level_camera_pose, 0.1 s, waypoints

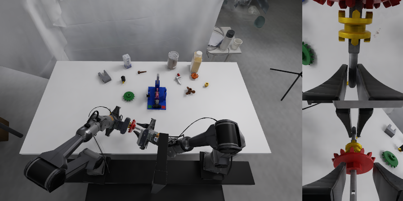R -57 802 323, -74 38 56, 36 -48 80, 35. L -166 828 375, 19 88 44, -36 48 -80, 10. Camera 927, 1 85 52, 100 -2 0
R486701331426538556536452580035 L458707344519588544464548420010

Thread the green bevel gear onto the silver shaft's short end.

R493699332428554544541481589035 L469711356527579554459561432000
